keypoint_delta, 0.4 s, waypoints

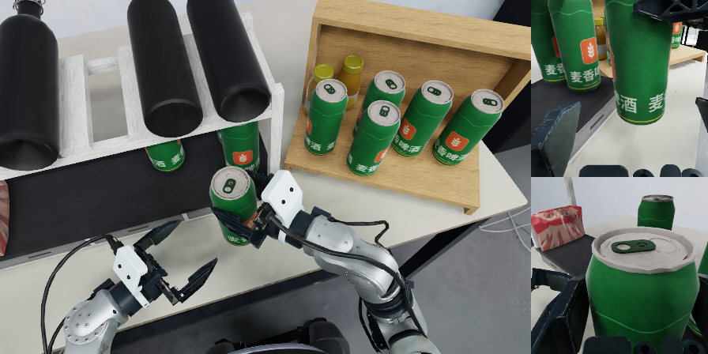R -51 477 249, -85 8 52, 52 1 85, 65. L -112 537 192, 71 6 70, 71 -2 -71, 85. Camera 681, 0 87 50, 100 0 0

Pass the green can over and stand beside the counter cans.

R495492500505489509490488487 L500498500503499497497499504
